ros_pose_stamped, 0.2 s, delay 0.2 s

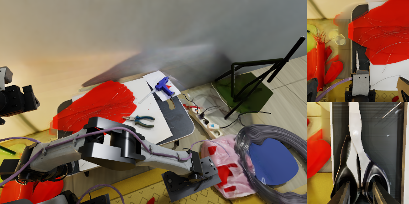R 189 245 17, 36 0 -93, 3 -100 1, 25. L 275 258 301, 48 -1 -88, 2 -100 2, 90. Camera -110 -15 693, 57 -20 -80, -33 -94 1
right_pose: {position: {x: 0.1891, y: 0.2454, z: 0.0166}, orientation: {x: 0.983, y: 0.016, z: 0.183, w: 0.002}}
right_gripper: {position: 0.0252}
left_pose: {position: {x: 0.2754, y: 0.2579, z: 0.3014}, orientation: {x: 0.969, y: 0.013, z: 0.245, w: 0.007}}
left_gripper: {position: 0.0896}

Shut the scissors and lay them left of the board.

right_pose: {position: {x: 0.1888, y: 0.2475, z: 0.0185}, orientation: {x: 0.983, y: 0.015, z: 0.181, w: -0.002}}
right_gripper: {position: 0.0249}
